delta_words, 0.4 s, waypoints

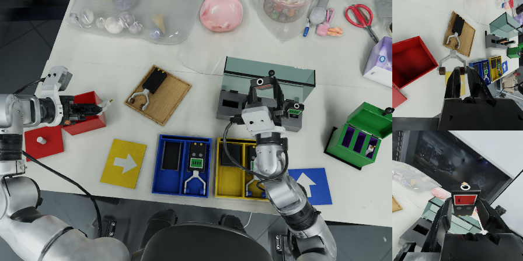R 144 477 280, 0 -13 99, 86 -51 -6, 40. L -235 547 253, 53 76 37, 85 -48 -23, 12. Camera 692, 0 94 35, 100 0 0

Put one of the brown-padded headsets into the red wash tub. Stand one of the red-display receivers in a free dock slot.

R right 50 down 41 away 4 tipnear 11 cw 7 tipleft 20 close 11 L left 50 down 9 away 18 tipnear 2 tipleft 24 close 12
